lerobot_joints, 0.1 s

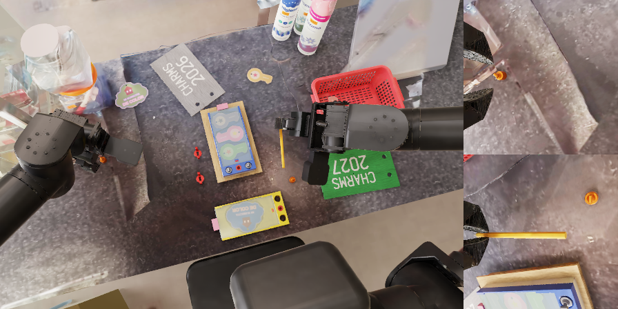R joints 52 -122 -41 -132 19 6 45, 436 -152 67, 40 20 -90, 23 93 30, 6. L joints -128 57 -138 -110 6 16 -68, 470 329 64, 9 15 -98, -86 51 0, 35. Camera 166 54 931, 25 -6 -97, -25 -97 0
{"right_j1.pos": 52.4, "right_j2.pos": -122.0, "right_j3.pos": -41.2, "right_j4.pos": -132.2, "right_j5.pos": 18.6, "right_j6.pos": 6.2, "right_j7.pos": 44.5, "right_grip.pos": 7, "left_j1.pos": -128.1, "left_j2.pos": 57.0, "left_j3.pos": -138.0, "left_j4.pos": -109.6, "left_j5.pos": 6.3, "left_j6.pos": 15.9, "left_j7.pos": -68.4, "left_grip.pos": 37}

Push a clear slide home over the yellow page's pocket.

{"right_j1.pos": 52.3, "right_j2.pos": -132.6, "right_j3.pos": -40.9, "right_j4.pos": -125.7, "right_j5.pos": 24.8, "right_j6.pos": 1.6, "right_j7.pos": 47.7, "right_grip.pos": 0, "left_j1.pos": -127.1, "left_j2.pos": 56.5, "left_j3.pos": -138.6, "left_j4.pos": -107.2, "left_j5.pos": 5.0, "left_j6.pos": 13.2, "left_j7.pos": -67.4, "left_grip.pos": 36}
